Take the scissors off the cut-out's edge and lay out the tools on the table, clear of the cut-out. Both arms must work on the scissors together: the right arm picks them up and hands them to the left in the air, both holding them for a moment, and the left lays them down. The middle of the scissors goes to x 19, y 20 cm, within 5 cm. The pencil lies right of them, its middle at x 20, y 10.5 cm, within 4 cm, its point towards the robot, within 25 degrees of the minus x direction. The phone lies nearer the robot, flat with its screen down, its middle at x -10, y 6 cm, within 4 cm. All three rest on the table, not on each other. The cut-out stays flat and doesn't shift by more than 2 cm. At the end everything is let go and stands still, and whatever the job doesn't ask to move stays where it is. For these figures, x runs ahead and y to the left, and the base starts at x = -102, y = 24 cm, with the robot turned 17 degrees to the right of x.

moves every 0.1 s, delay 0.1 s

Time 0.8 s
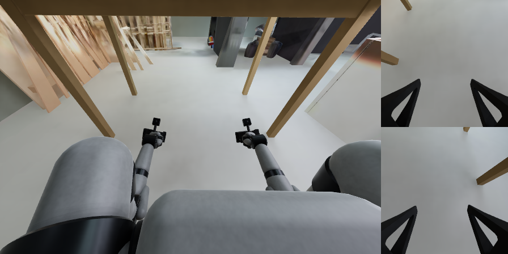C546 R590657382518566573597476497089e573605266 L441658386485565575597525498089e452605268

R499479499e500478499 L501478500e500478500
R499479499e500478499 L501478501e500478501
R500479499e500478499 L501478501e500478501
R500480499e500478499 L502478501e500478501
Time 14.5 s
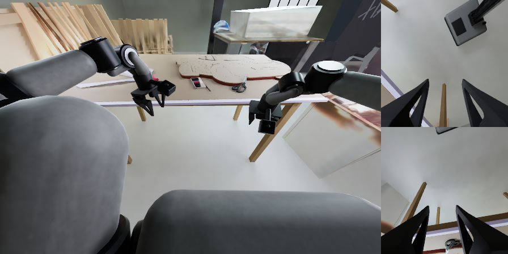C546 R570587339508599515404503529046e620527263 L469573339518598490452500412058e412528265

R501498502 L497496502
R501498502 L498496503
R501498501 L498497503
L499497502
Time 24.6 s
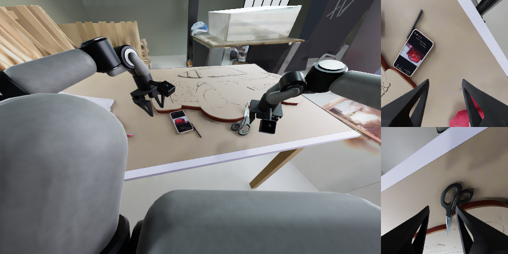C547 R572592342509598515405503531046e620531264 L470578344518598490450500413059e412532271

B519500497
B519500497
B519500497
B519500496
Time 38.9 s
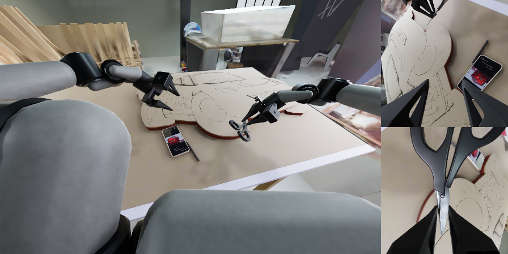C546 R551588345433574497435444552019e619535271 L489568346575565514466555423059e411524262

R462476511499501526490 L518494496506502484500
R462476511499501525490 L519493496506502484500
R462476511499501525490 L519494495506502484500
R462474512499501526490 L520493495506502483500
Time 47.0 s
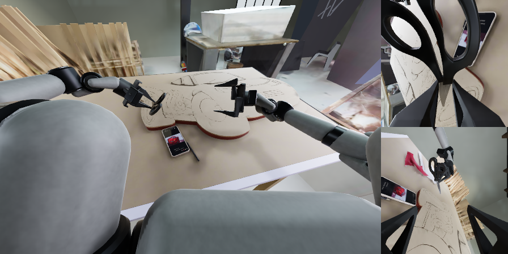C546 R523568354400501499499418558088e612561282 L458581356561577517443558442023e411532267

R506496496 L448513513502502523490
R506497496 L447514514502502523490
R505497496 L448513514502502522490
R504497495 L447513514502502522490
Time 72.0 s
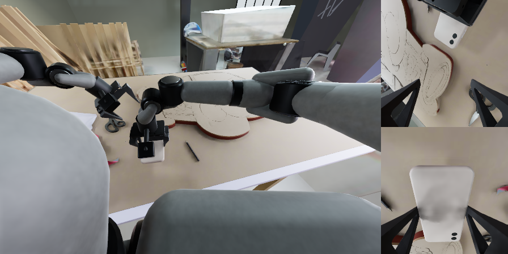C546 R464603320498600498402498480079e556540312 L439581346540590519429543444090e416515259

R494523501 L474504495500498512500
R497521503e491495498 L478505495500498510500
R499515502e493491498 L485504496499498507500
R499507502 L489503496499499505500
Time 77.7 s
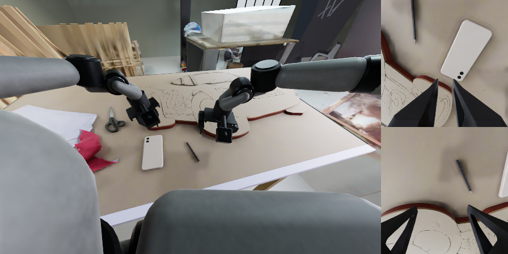C546 R527594333485599500401485506088e603517285 L471591333519598495417513445025e419515264

R558487513501508504500e523495467 L554509485492505501500
R559487515501508504500e520497469 L554509485492505501500
R559489512500508504500 L551511486493505501500e509519533
R560492509500508503500 L549513486493505501500e511522534
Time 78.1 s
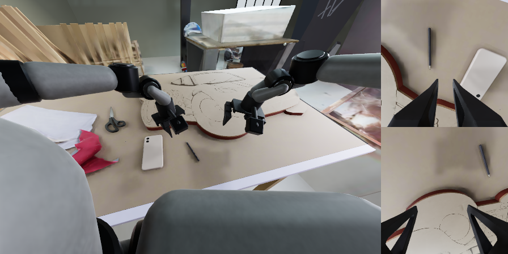C546 R546589338480598504403480513088e610515274 L488595328516598485415506448025e421518273

R554491510500508503500 L540516489494504501500
R550489511501507504500 L532517492495504501500
R539492507500505504500 L517519496497503500500
R533494506500504502500 L506522498
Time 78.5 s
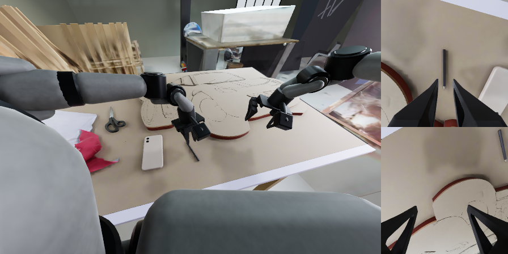C546 R567587341477597505405476522088e613514267 L503600324513596477412501453025e425525284

R519495504500503502500 L500516500
R512495503 L501509501
R505496501 L502503501
R502496502 L502502501
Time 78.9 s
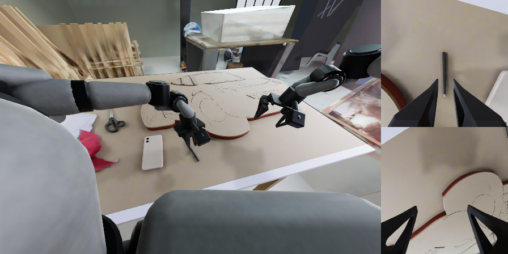C546 R575586342476597505406475525088e614514266 L502605323513596476412500453025e426528286

R501496501 L502501501
R501496501 L502501501
R500496501 L502501501
R500496502
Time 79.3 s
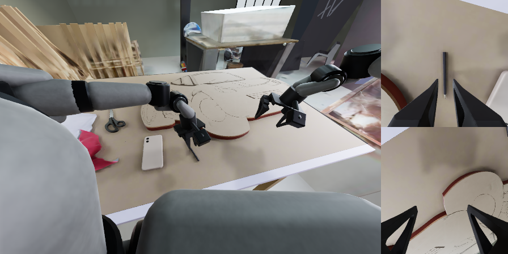C546 R575586343475597505406475525088e614514266 L503606324513596476412500453025e426528286

R500497501
hold
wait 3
L500503501
L499506501501499500500
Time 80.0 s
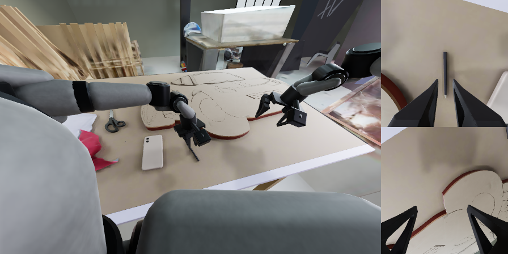C546 R575586343475597506407474525088e614514266 L503606324513596476412501452025e426529286

L500506500
L500505500
L500505501500499501500
L499505501
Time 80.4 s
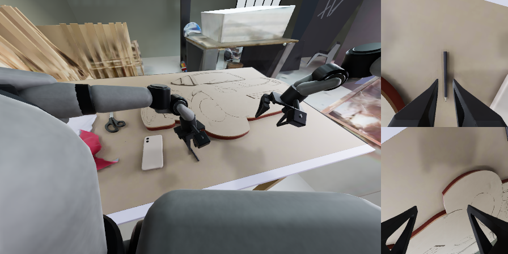C546 R575586343475597506407474525088e614514266 L503609324513596477412501452025e426530286

L500505501
L500506501
L500505501
L500505500
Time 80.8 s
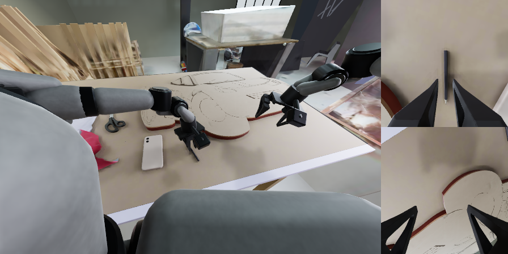C546 R575586343475597506407474525088e614514266 L503611324513596477412500452025e426531287

L500505501
L500505500
L500504500
L500502500
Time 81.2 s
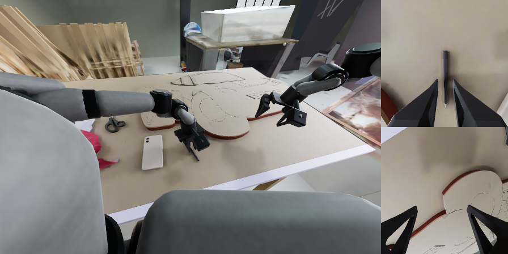C546 R575586343475597506407474525088e614514266 L503613324513596477412500452025e427532288

L500502500
L500502500
L500502500
L500502500
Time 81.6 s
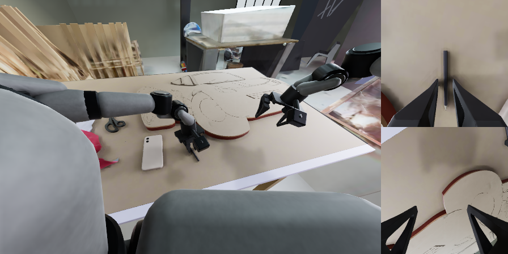C546 R575586343475597506407474525088e614514266 L503614324513596477412500452025e427533288

L500503501
L500500500
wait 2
L499499500
L499498499
L499498499
L499498499
L500498500500500500474
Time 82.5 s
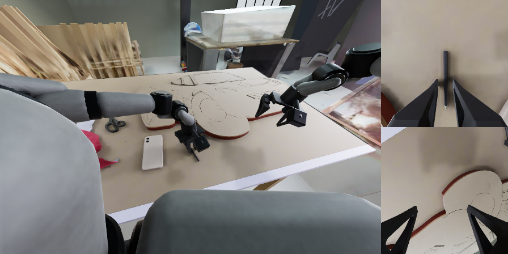C546 R575586343475597506407474525088e614514266 L503614324513596477412500452025e427533288

L500498499500500500474
L500498499500500500488
L500498499500500500495
L500498499500500500495
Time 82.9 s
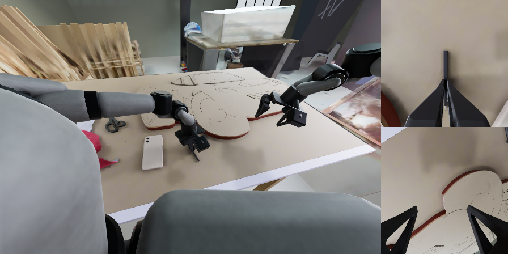C546 R575586343475597506407474525088e614514266 L503614324513596477412500452005e427533288

L500499500500500500495
L500495500
L500490500
L497481501500498500495
L494473504500496500495
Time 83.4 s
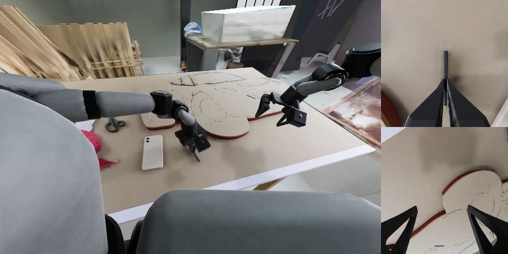C546 R575586343475597506407474525088e614514266 L503613323514596476412501452005e426532287

L485471510501488501495
L478472515501481501495
L471476516501476500495
L470478517502475500495
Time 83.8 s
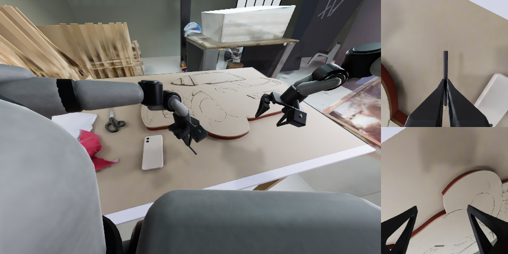C546 R575586343475597506407474525088e614514266 L496603326518596478426499433005e423524280

L469480517502474500495
L469482518501474500495
L467485520502474500495
L466488522502474500495
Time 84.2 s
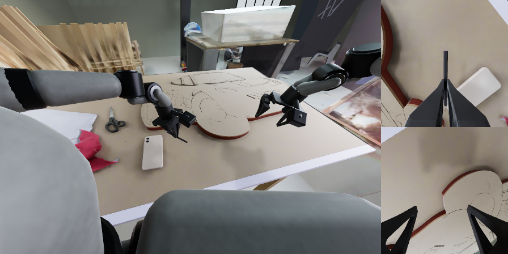C546 R575586343475597506407474525088e614514266 L484597332525596486455499411005e420519271

L465490523501474500495
L464491524501473500495
L464492523502473500495
L464492523502474501495
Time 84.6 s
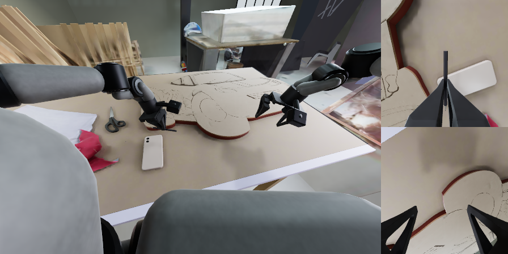C546 R575586343475597506407474525088e614514266 L472595339528596494486498401005e419516267

L464492523501474501495
L466492524501474500495
L467493524501473500495
L467495523501473500495
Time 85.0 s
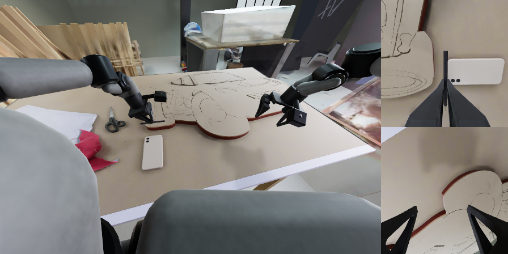C546 R575586343475597506407474525088e614514266 L457593348526596507528499404005e418516266

L471498523500474498495
L475501523499475497495
L479502524499475497495
L481503524498475496495e499516518
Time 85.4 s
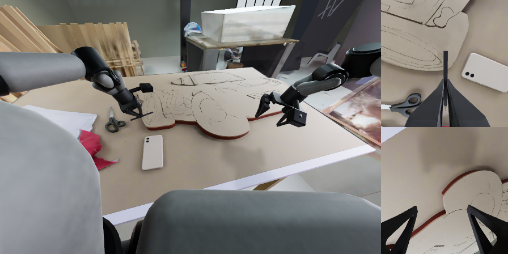C546 R575586343475597506407474525088e614514266 L446593356525596514558497419005e419518269

L481504524498475495495e500518519
L480508522498475495495
L480510520497475496495
L482506523498475496495
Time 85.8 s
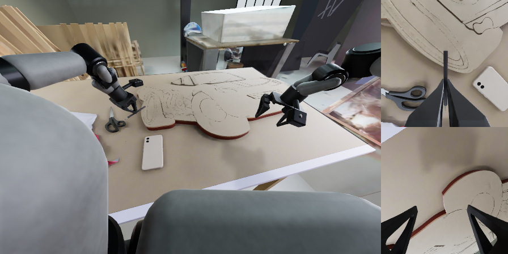C546 R575586343475597506407474525088e614514266 L436595365524595520583491445005e419524276

L483503525498475495495
L482504524498475495495
L483508523498475495495
L485510523498476495495
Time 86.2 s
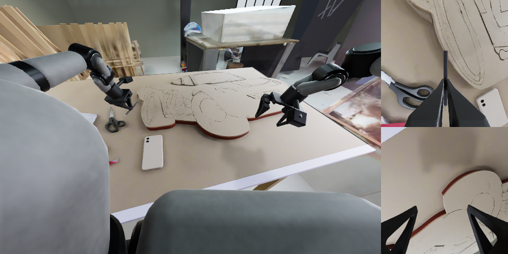C546 R575586343475597506407474525088e614514266 L427597374520594526597485479005e422530285

L485512522498476496495
L487515522499476496495
L490519520499478497495
L492521518500480498495
